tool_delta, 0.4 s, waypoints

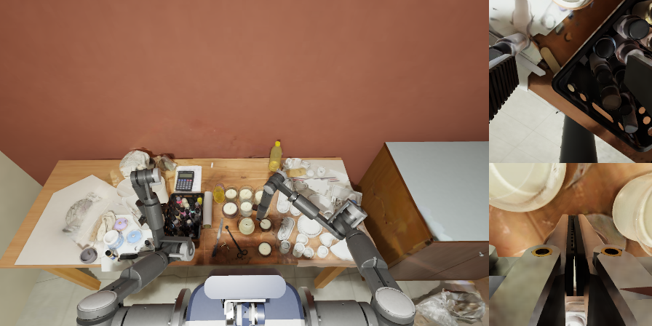R 79 1213 571, -8 100 4, 45 0 89, 1. L -418 1105 511, 0 100 -7, 75 5 66, 74. Camera 1277, 0 79 62, 100 0 0

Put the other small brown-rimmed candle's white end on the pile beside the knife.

R500501476500500500499 L502500499500500500500
